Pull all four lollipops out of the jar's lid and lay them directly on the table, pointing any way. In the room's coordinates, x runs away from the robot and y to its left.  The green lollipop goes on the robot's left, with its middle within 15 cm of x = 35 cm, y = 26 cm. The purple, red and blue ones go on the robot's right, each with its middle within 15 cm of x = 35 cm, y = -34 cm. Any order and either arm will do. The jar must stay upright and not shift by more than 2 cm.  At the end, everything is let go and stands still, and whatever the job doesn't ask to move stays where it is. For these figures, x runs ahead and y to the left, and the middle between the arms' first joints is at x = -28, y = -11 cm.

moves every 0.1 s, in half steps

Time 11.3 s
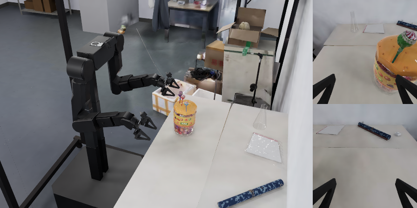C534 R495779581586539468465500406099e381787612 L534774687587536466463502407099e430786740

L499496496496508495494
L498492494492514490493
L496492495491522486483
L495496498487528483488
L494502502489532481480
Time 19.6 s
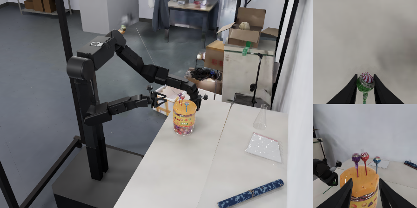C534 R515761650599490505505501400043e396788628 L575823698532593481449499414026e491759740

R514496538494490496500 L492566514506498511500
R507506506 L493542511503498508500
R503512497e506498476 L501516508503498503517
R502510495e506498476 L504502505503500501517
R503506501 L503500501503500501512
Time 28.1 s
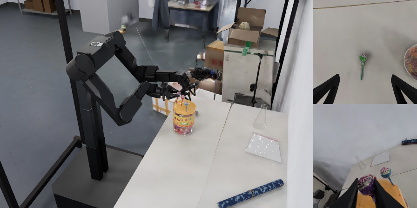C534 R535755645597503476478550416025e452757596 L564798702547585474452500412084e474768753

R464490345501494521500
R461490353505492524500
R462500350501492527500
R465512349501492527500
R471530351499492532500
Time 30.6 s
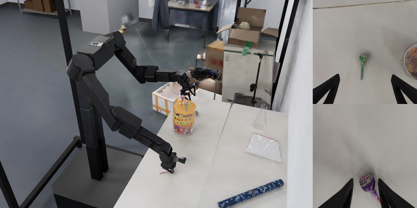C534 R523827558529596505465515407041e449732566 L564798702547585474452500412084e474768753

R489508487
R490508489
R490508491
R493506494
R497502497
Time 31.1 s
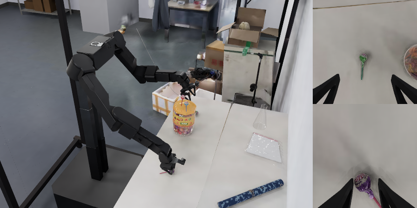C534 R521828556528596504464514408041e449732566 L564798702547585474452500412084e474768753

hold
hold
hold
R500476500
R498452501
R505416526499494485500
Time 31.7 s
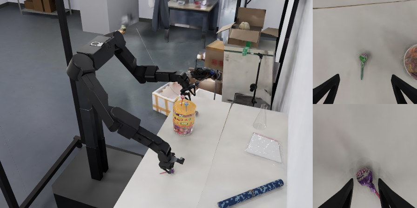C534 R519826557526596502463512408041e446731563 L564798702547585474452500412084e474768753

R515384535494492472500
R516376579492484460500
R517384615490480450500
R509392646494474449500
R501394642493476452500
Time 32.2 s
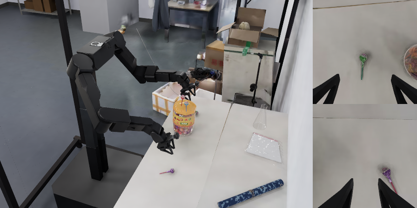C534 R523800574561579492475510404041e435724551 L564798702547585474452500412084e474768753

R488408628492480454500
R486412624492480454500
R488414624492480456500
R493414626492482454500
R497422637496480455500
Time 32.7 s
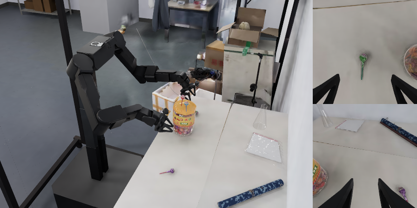C534 R523778597589544491489503401041e434728553 L564798702547585474452500412084e474768753

R498436661499476458500
R497446654499478458500
R502452649500480460500
R504462644501482461500
R508466644503482463500
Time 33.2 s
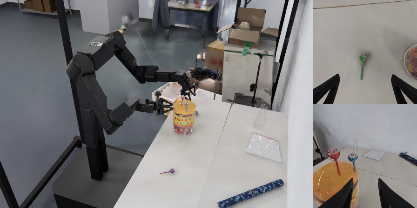C534 R524763632600504506506501400041e446739567 L564798702547585474452500412084e474768753

R521482614502486471500
R534492586501490478500
R542496540498498488500
R543500514
R527496499
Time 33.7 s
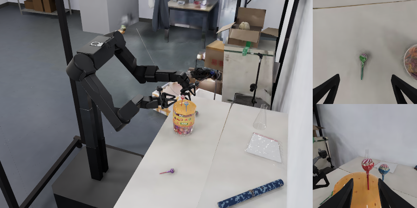C534 R530763648599492512512499401041e453745580 L564798702547585474452500412084e474768753

R517490494
R511484500
R509484501
R509484501
R509484501
R509486501
R506488500
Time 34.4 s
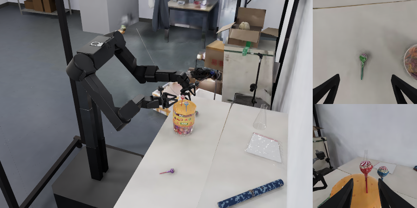C534 R532761648599491512512500401041e454744580 L564798702547585474452500412084e474768753

R502494499
hold
hold
R518498504
R538496505
R553492504
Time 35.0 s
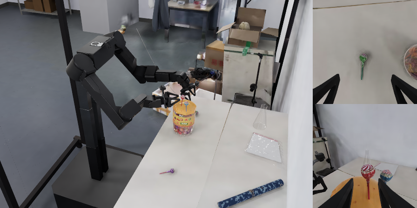C534 R536761649599492513513500401041e456743582 L564798702547585474453500412084e474768753

R553494500
R539500496
R528500496
R516500496
R508498497
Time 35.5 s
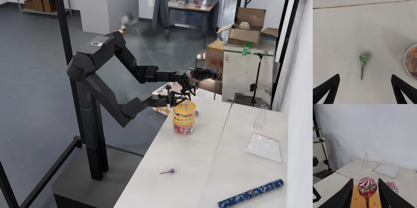C534 R544760649599491512512500401041e459741585 L564798702547585474453500412084e474768753

hold
hold
R501502497500500500495
R501502497500500500495
R501500497500500500492
R501500497500500500492
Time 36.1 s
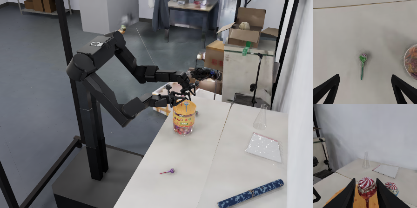C534 R544760649599491512512500401032e459741585 L564798702547585474453500412084e474768753

R502500499500500500492
R501500497500500500492
R500496500500500500492
R500494500500500500492
R501490502499500498495
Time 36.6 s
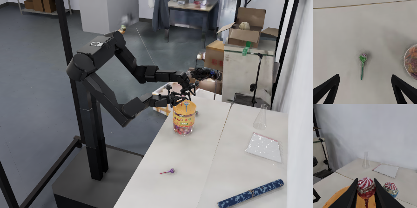C534 R544760649599492512512500401026e459741585 L564798702547585474453500412084e474768753

R501486502499500498495
R500484504501500497506
R500480504
R500478506
R500474506
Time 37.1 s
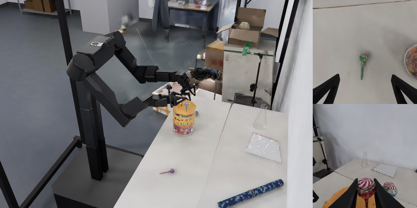C534 R544760648599493510510499401026e460741585 L564798702547585474453500412084e474768753

R501468508
R500462511
R500454513
R501446515502496495500
R501448515502494493500
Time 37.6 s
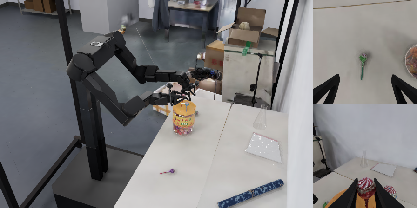C534 R545756648599494510510499400026e461739584 L564798702547585474453500412084e474768753

R499460515502494493500
R495492508
R491502510
R491502510
R491502510
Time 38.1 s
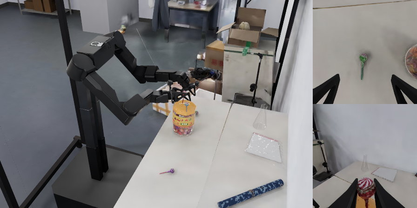C534 R546752649599491511511499401026e462736584 L564798702547585474453500412084e474768753

R493502509
R495502504
R497502503
R498504501
R498504501
R498504501
hold
R498504501
hold
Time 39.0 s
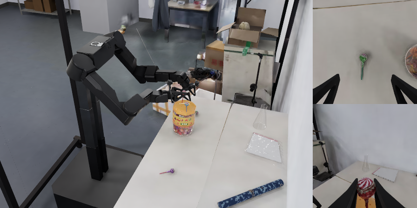C534 R545752649599491511511500401026e461736583 L564798702547585474453500412084e474768753

hold
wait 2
R490502474501502508500
R480502446499504515500
R470500400498508522500
R467500365496512529500
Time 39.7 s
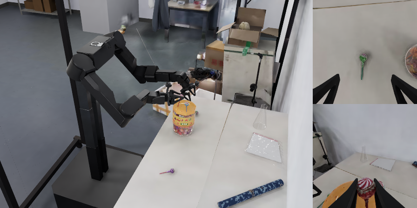C534 R540756639599507509509502400026e456734575 L564798702547585474453500412084e474768753

R466496357495512532500
R467502363497510533500
R469522369498510535500
R472538365497512539500
R480554371496514542500
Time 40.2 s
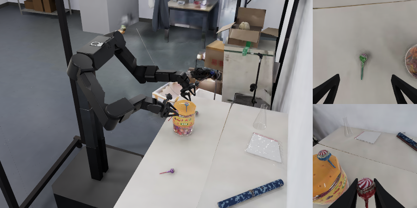C534 R530766610590544503501504400026e443722556 L564798702547585474453500412084e474768753

R489564372496514540500
R497584377496516542500
R500596372494520543500
R508602382496518542500
R512604387496518540500
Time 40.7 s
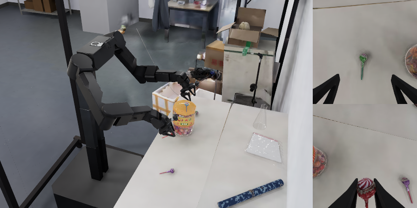C534 R525792589565576499493505400026e441719554 L564798702547585474453500412084e474768753

R515604390496518540500
R516610411498516541500
R515608420496514536500
R508614423497514531500
R499602439495514521500
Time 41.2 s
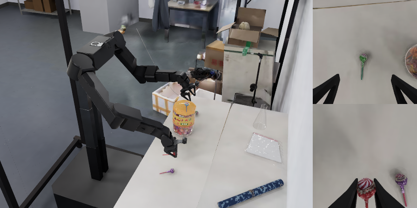C534 R527819575537593497486502401026e450725563 L564798702547585474453500412084e474768753

R499580451493512509500
R502548471497506503500
R504530477496506501500
R504512482497506499516
R502504489498504501516
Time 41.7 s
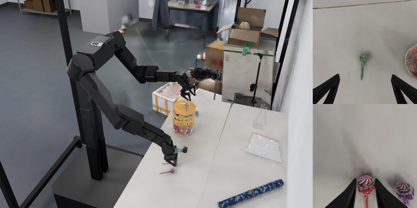C534 R527829571534594494483500401035e454731570 L564798702547585474453500412084e474768753

R502500493500502500510
R504498492
R503498490
R503500490
R504498492
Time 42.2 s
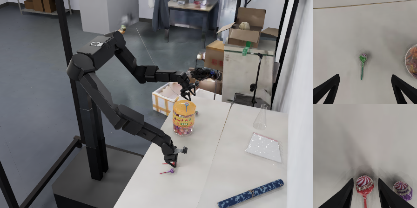C534 R527829570534594494482500402040e454731570 L564798702547585474453500412084e474768753

hold
hold
hold
hold
hold
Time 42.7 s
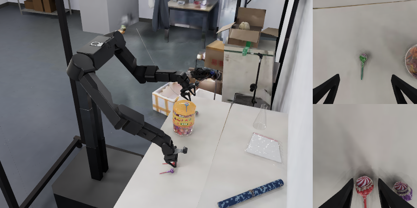C534 R527829570534594494482500402040e453731569 L564798702547585474453500412084e474768753

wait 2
R502476499
R501452502
R504414522500496487500
R506384521497494475500
R499380549499488462500
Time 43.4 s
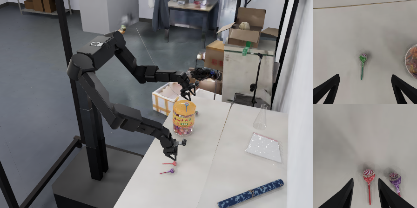C534 R528815573544589490481498402040e449725563 L564798702547585474453500412084e474768753

R497386578499486451500
R489394604501482451500
R486394605501484451500
R481404599502486452500
R475414594500486455500
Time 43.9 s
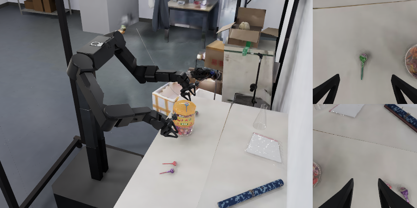C534 R530787593581559492490500400040e441724556 L564798702547585474453500412084e474768753

R480424595500486455500
R487426597502484452500
R491440603502484452500
R495450619502482454500
R501466630505480456500
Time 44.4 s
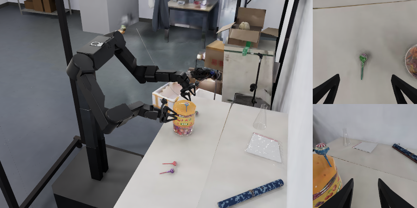C534 R530769616599516502502499400040e443733561 L564798702547585474453500412084e474768753

R505474624505482456500
R518494596505486466500
R533506571502490476500
R539502526497500486500
R542504504
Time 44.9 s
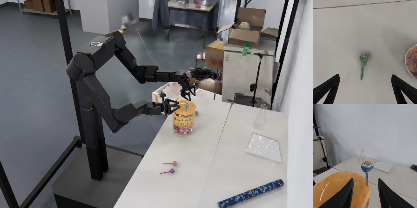C534 R535766637599491512512500401040e450742574 L564798702547585474453500412084e474768753

R523500494
R512498491
R504492494
R504492494
R504492494
R504492494
R505492496
R503494497
R503494497
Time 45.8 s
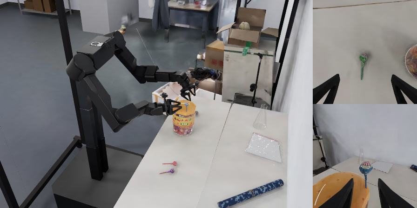C534 R537766636599491511511500401040e451742575 L564798702547585474453500412084e474768753

R501498497
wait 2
R518496504
R537494508
R549492512
R549492516
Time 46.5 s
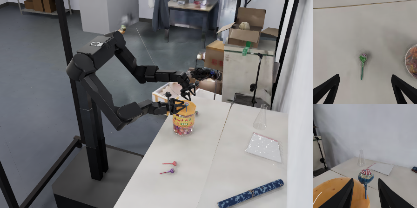C534 R544765637599491512512499401040e454741577 L564798702547585474453500412084e474768753

R538498510
R527500505
R514502503
R504500505
R501500508
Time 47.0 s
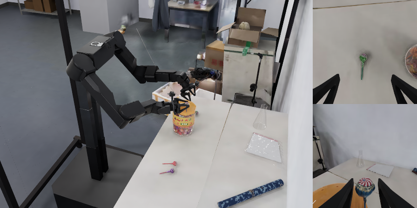C534 R549765637599491511511499401040e457740580 L564798702547585474453500412084e474768753

R501500508
R501500508502498499496
R501500508
R500500506500500500492
R500500504500500500492
R499500503502498499492
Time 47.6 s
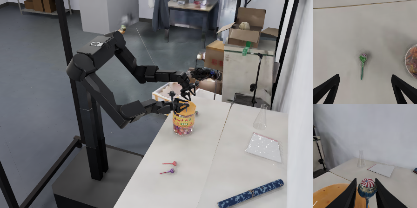C534 R549765638599491512512499401029e457740580 L564798702547585474453500412084e474768753

R499500503500498500492
R499498498500500500492
R498496501500500500492
R498492501500500500495
R498488501500500500495
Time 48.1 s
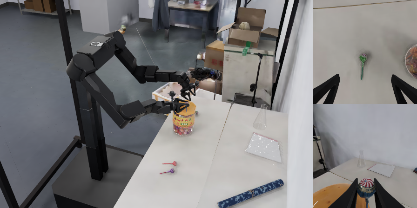C534 R549765638599492511511500401026e457740580 L564798702547585474453500412084e474768753

R498484501500500500506
R498482501
R498478501
R498476501
R498476501
